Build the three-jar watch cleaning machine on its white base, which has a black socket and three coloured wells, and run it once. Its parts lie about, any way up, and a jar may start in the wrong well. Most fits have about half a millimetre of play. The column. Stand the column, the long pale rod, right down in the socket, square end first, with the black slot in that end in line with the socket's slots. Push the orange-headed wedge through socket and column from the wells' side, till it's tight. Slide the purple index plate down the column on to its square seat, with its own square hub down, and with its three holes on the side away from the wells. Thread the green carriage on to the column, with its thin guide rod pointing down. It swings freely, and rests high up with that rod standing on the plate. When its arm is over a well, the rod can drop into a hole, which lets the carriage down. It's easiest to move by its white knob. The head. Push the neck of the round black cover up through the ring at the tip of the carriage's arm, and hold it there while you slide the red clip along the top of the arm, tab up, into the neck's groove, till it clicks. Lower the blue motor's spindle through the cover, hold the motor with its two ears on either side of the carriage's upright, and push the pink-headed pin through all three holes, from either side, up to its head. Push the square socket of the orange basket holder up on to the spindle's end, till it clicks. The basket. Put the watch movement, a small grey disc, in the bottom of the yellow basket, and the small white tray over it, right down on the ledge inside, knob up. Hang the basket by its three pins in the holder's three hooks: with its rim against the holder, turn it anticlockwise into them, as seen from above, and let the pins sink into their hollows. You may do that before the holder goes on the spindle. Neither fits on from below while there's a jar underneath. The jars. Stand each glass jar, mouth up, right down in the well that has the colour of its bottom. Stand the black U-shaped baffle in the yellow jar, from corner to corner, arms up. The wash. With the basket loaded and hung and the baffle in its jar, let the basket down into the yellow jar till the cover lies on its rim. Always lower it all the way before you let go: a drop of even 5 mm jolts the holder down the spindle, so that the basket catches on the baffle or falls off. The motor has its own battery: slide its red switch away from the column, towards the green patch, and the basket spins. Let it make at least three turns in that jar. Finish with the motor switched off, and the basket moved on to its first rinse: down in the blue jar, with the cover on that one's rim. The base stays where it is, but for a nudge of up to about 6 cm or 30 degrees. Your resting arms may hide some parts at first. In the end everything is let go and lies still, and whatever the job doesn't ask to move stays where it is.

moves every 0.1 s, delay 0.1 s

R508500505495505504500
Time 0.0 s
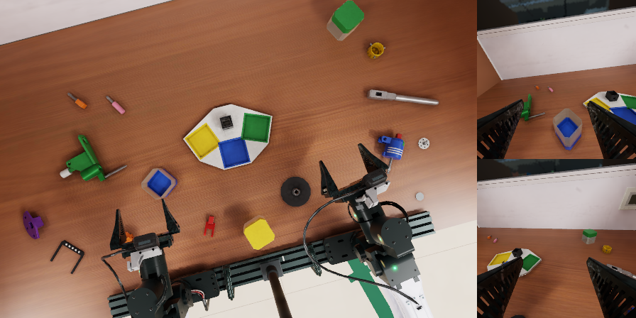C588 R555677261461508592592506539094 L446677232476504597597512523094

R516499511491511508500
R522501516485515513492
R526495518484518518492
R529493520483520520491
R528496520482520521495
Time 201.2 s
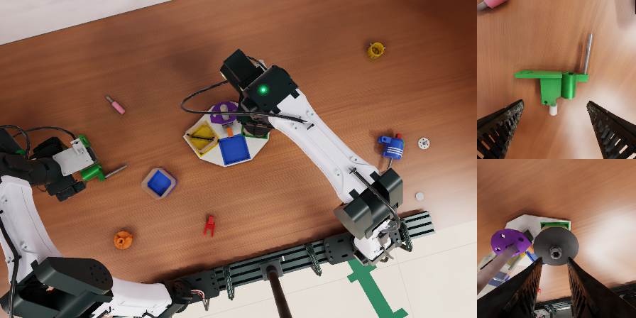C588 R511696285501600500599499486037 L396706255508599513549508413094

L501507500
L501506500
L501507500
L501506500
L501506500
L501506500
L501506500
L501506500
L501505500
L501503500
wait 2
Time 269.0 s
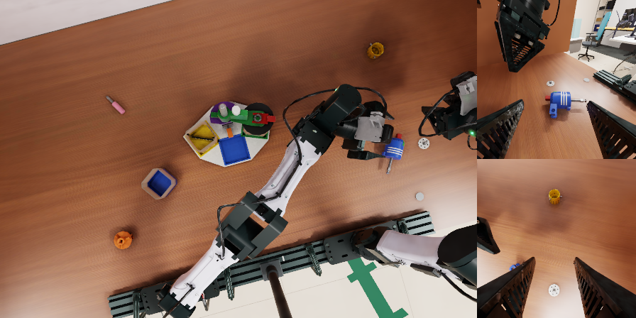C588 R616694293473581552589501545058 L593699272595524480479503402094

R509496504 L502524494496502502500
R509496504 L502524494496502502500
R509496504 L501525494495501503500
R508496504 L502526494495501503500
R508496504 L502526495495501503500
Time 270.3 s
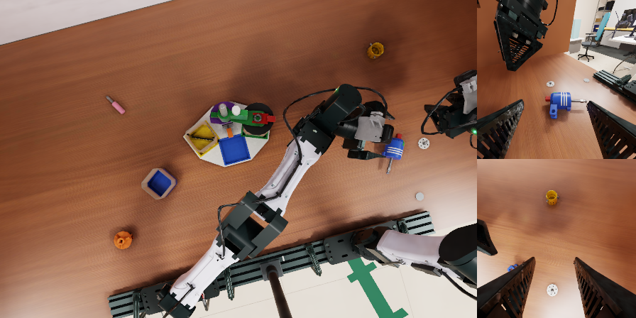C588 R618693293474581553590501544058 L593700271595523479478502402094

R504498501 L501517496497501502500
R504498501 L500508497
R504498502 L500502498
R504498502
R503499501 L500501498
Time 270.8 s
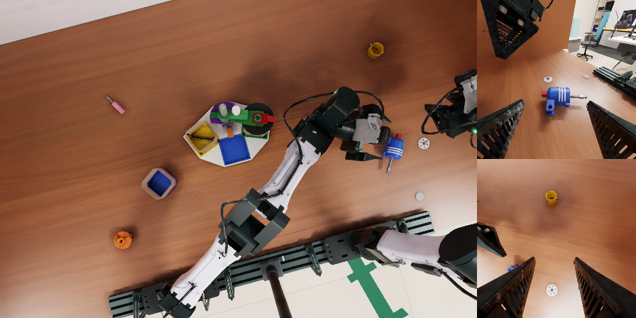C588 R618693294474581553590500544058 L593705271595524478478499403094

R503500500
R503500500
R503500500
R503500500
R503500500
R502500500
hold
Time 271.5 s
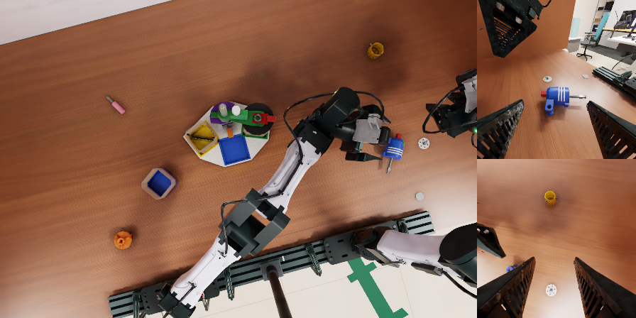C588 R619693294474581553590500543058 L593705270594524478477499403094

hold
L506509497499501500485
L513518493498503501485
L516521493499502501492
L516520494
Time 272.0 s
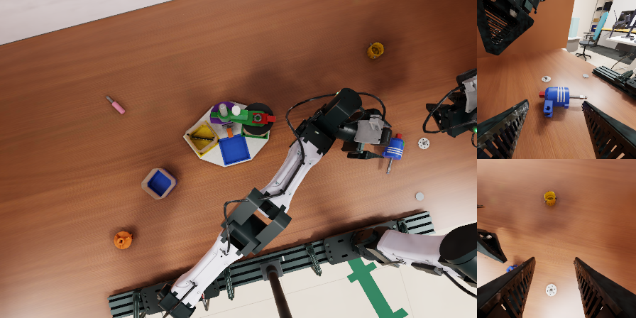C588 R619693294474581553590501543058 L596708269594525476476498403080

L514513498
L514509502
L512509504502498498500
L512510504502498499500
L508508504
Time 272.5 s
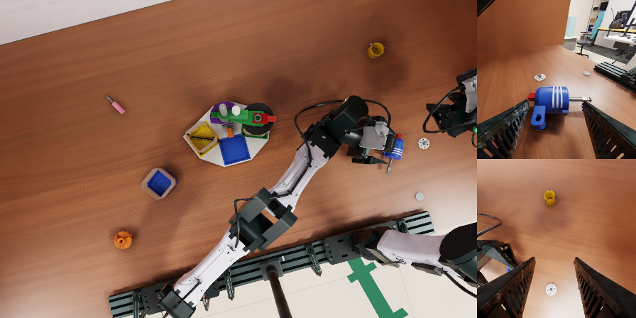C588 R619693294475581553590501543058 L601714266593524473473497404079

L504503504
L502499505
L501498506501497500500
L501498506
L501498506
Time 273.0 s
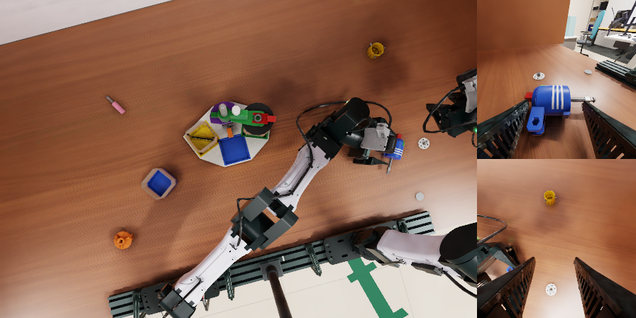C588 R619693294475581553590501543058 L602716266593524473473497404079

L501498506
L501498506
L501498505
L501498505
L501498505
L501498505
L501498505
L501498505
L500498504
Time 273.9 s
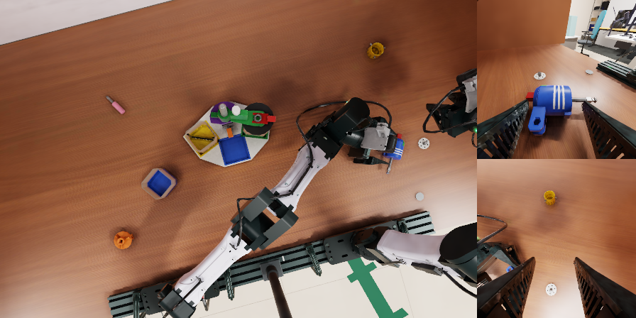C588 R619693294475581553590501543058 L602716266593525474474497404079

L500498504
L500498504
L500498504
L500498504
L501498504
L500498504
L500498503
L500498503
L500498503
L500498503
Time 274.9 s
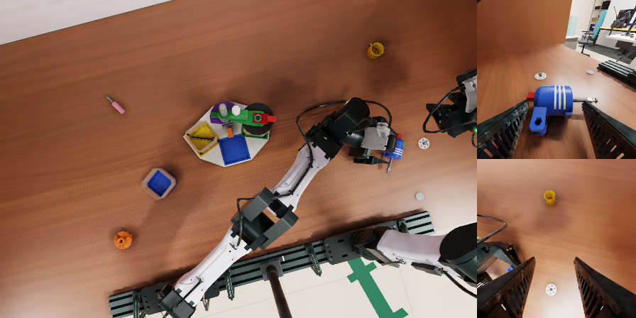C588 R619693294475581553590501543058 L603716266593525474474497403079

L500498503
L501489502502500498463
L502479502503501496463
L502479502503501496483
L501480501503501496491
L501480501503501496491
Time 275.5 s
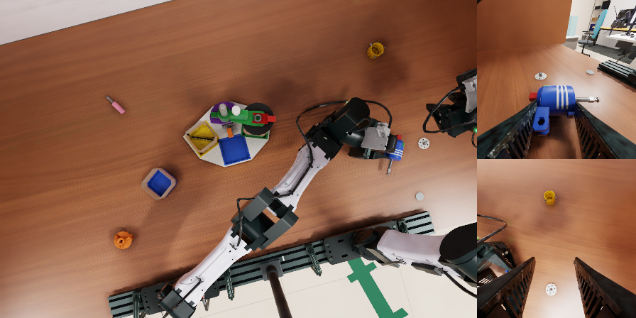C588 R619693294475581553590501543058 L603716266594524474474498403052

L501481501502501497491
L500466501503501496490
L500449500504501495490
L489441501507500496490
L479432502511499495490
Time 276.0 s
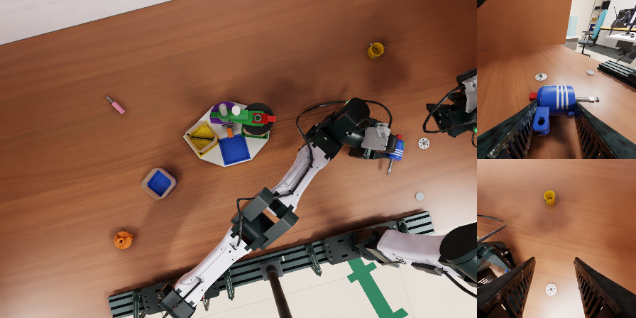C588 R619693294475581553590501543058 L602715266593525474474498403052

R480495492500493501500 L459428501523498493490
R460491485500486503500 L441433502534496491490
R443484480501480504506 L427441506540494491490
R431477480503475506506 L423449508542493492490
R427476479503472507506 L424456506542493493490
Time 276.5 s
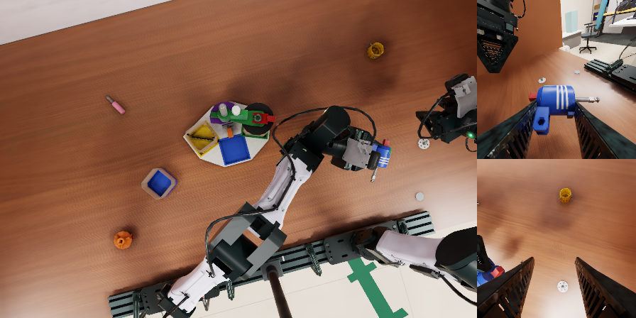C588 R609691289466582545586507551062 L584700262595526484477523405052

R428478479504472508500 L426458502543494494490
R430473482506472507505 L427458499542495494490
R431468485508472507500 L426458496543496494490
R431468484507472507500 L426459496543496494490
R432469484507473508500 L427462495542496495490
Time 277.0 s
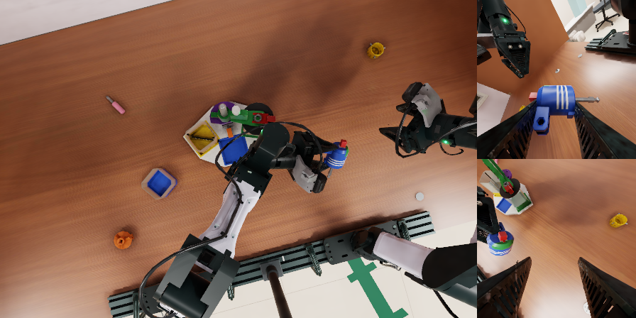C588 R582682280445579527562517577069 L553690260597524504487565425052

R431470481507474509500 L429465494541497496490
R431471479506474510500 L431467493539497497490
R431474480503475511500 L443471493534498497490
R432478481501475511500 L455474493529500498490
R433479480499477511500 L469479492521501499490
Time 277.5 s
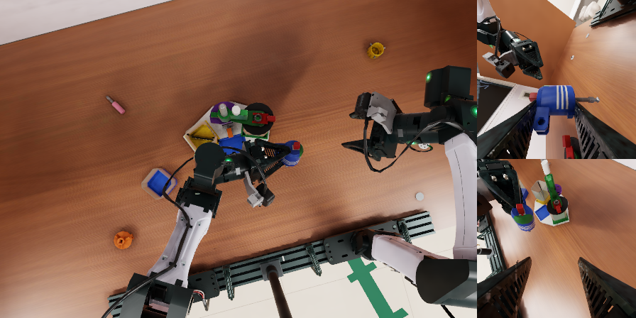C588 R555674271432573505529522593069 L526680260597514521495592460052

R435481480498478511500 L475482492517501499490
R445484483498482510500 L484483493513501499490
R454487486499486509500 L490486494509501499490
R468494489498492507500 L495494500504500500490
R477500491498496505500 L496501506500498500490
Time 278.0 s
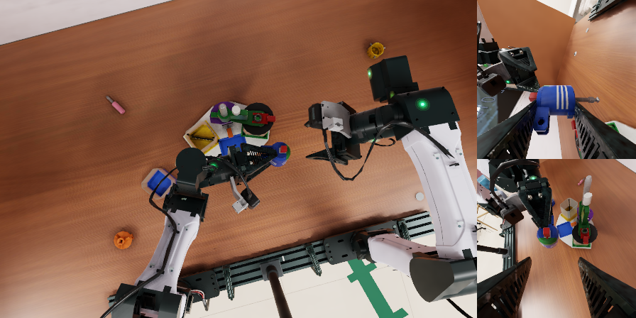C588 R533669264427567484501524597069 L520678259597511522496596473052

R486501495498499504500 L496501506
R491501493497500503500 L496500506
R494502492497500503500 L496496506
R494502492497499503500 L496495505
R495502491497498503500 L496494505
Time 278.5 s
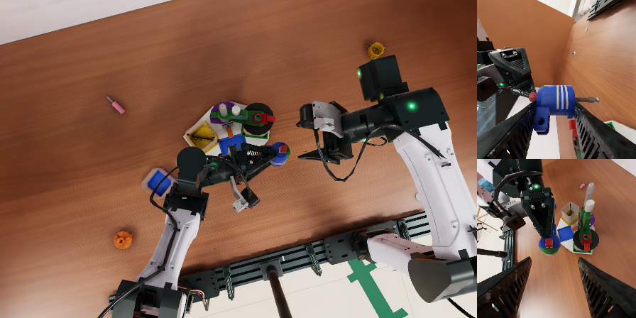C588 R530668265426566484501524597069 L520679259597512522495596471052

R495501491498498503500 L496495505
R495501491498498502500 L496494505
R495501491498498502500 L496494505
R495501491498498502500 L496494505
R495501491498498502500 L496495505
R495501491498498502500 L496495505
R496501492498499502500 L496495505
R498500495 L496495505
R499499497 L496495505
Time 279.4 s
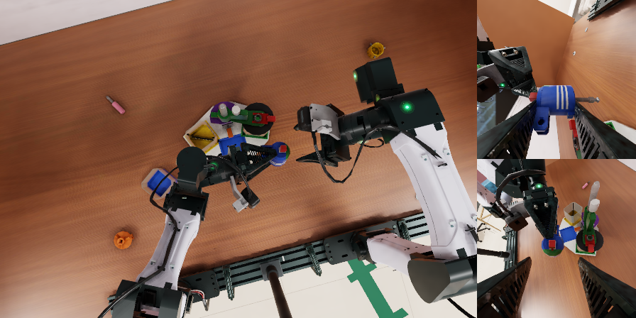C588 R529669263426565482499526597069 L520679259597512523495596471052

R499498498 L496495504
R499498499 L498495503
R499498499 L499496502
R499498499 L499496502
R499498499 L500496501
R499498499 L500496501
R499498499 L499496501
R499498499 L499496501
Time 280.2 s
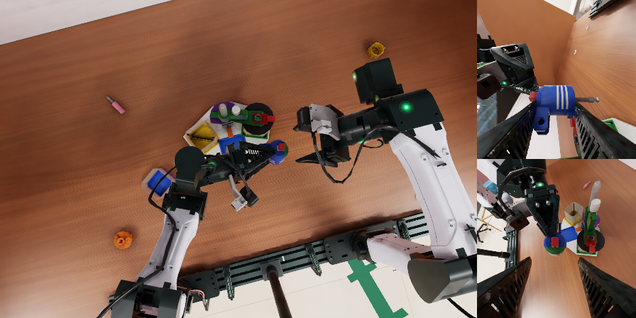C588 R529669263426564481499527596069 L519679260596511524496596472052

R500498499 L500496501
R500498499 L500496501
L500496501
L500496501
L500497501
L500497500
L500497500
L500498500
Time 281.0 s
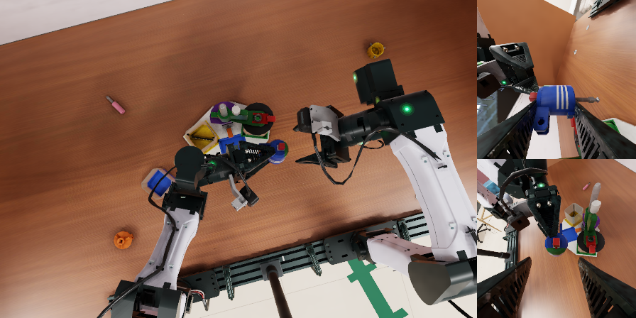C588 R529669262425564482499526597069 L519679260596511524496596472052

L500498500
L500498500
L500497500
L499498500
L500498500
L500498500
L500498500
R495510501498499499490 L500498500
R490520501496499497490 L500498500
R488518498497499497495 L500498500
R489514496498500497500 L500498500
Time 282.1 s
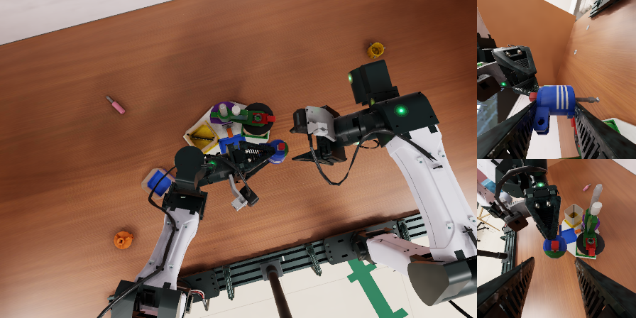C588 R527671262425564482497524597060 L519679260596511524496596472052

R490513497498501497500 L500498500
R491513497498502497500 L500498500
R491513496498502497500
R492513496498502497500
R492512496498502497500
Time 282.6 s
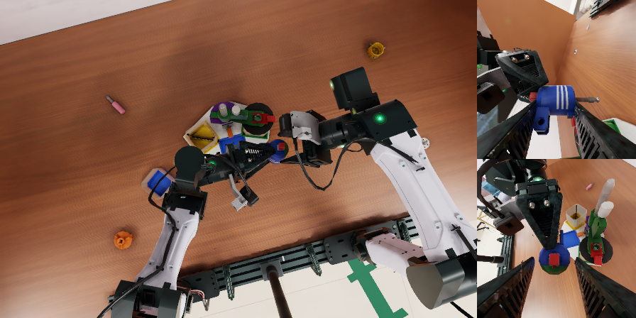C588 R521675261425564481496525597060 L519678260596511524496596472052

R492511497498502497500
R496508498498501497500
R500505500499501497500
R502504501
R502504502
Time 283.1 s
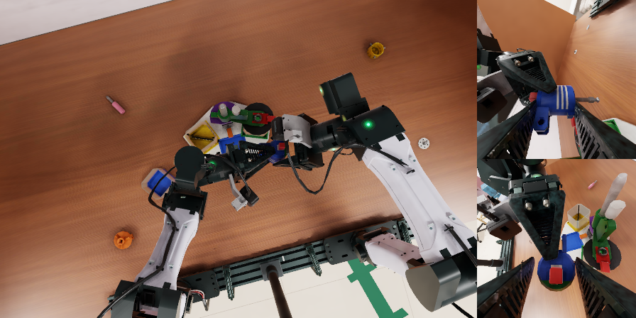C588 R518678260425563480497526596060 L519678260596511524496596472052

R502504502
R502504502
R502504501
R502504502
R502504501
R501503501
R501503501
R501503501
R502503502
R502503502
R501503501
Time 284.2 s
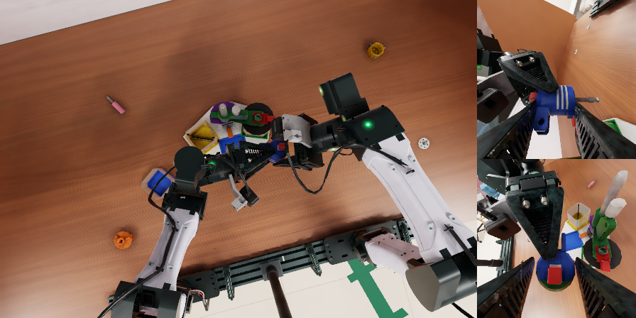C588 R518678260426564480497527596060 L519678260596511524496596472052

R501502501
R501502501
R501502501
R501502501
R501502501
R501502501
hold
R500501500500500500474
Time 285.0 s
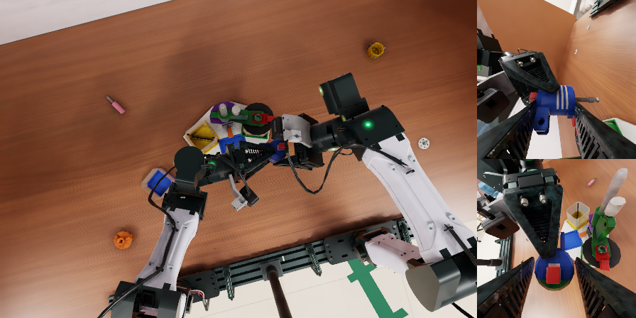C588 R518678260426565481498526597060 L519678260596511524496596472052

R500501500500500500474
R500501500499500500488
R500501500500500500491
R500501500500500500491
R500501500499500500491
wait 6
R498498500499500502490 L499502499498500501515
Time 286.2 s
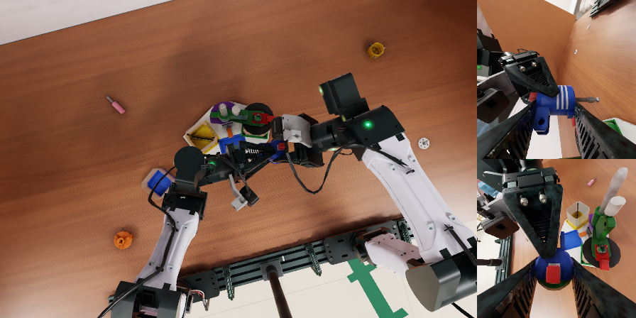C588 R518678260427565481498526597044 L519678260596511524496596472052

R497495500499500503490 L499504498497500501515
R497495500499500503490 L499504498498500501510
R497495500499500503490 L499506499
R497495500499500503490 L486511492496500501500
R497495500499500503490 L472514485495500501500
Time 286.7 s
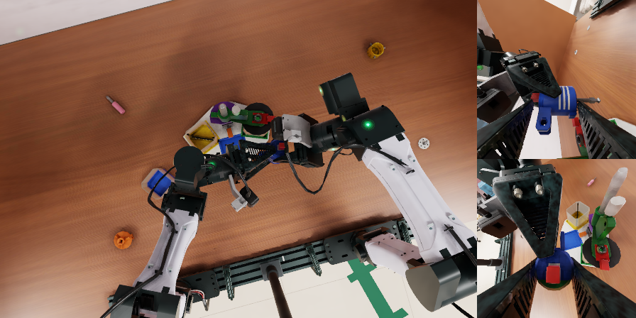C588 R518678260427565481498526597044 L519677260596511524496596471065

R497495500 L463511481495500500500
R497496500 L464510478496501499500
R498497500 L467511489493494493500
R499498501 L469514499489485488500
R491488519507501500490 L470518503478480483500
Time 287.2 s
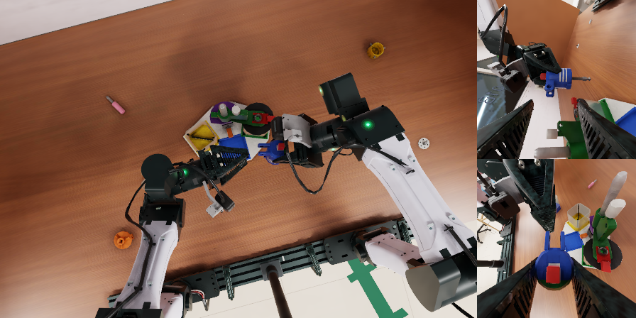C588 R518678260425563480497527596044 L504674259594507533501597477065

R483478537513503500490 L469524508468476479500
R476470553520506498490 L467523513467473477495
R476468558521508495490 L465520516469472476495
R481480550518509493490 L463514516473471476495
R486491545515509492490 L461509516476470476500
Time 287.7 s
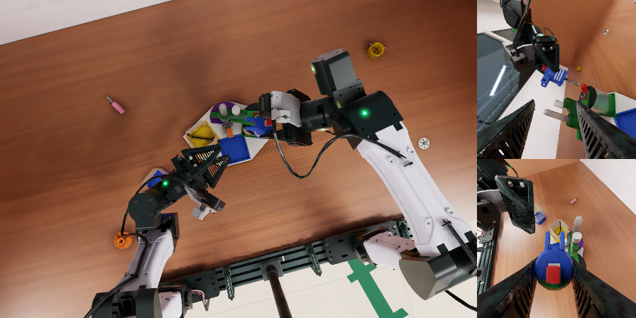C588 R510668275424564495501508600044 L491672262581492558532589468061

R498513526508508491490 L461508516478469476500
R505526514504506491490 L460506516481468477500
R508523505501505492490 L460507516482468478495
R507518502500503493490 L460509515483468478495
R504508503501502495490 L460503517485468479500
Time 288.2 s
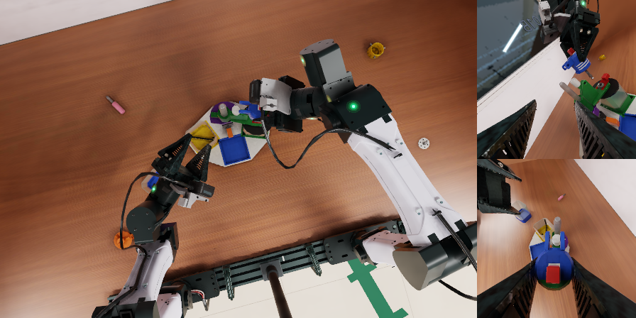C588 R508672282428569504507501600044 L478670268552488585565569469056

R503506503502502496490 L458497519487468479500
R503506502502502497490 L460495518489468479500
R502506502501502497490 L459493517490468480500
R503506502501501497490 L459497515489468480500
R502504502502501497490 L459497513490468480500
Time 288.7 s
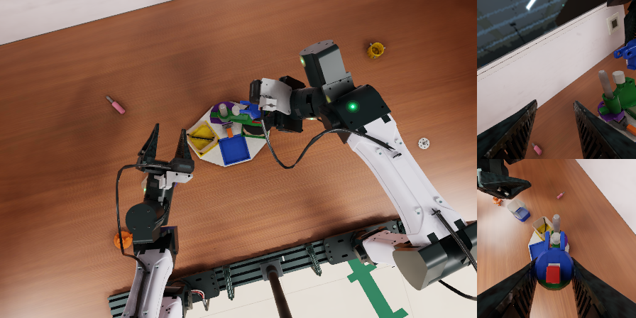C588 R508673282429570505508501600044 L463667274514496599588546490055

R502504502502501497490 L460497512491468480500
R502504502502501497490 L460499511491468480500
R502504502502501497490 L460514511489467481500
R502504502502501497490 L461529512488467482500
R502504502501501497490 L460550511487467482500
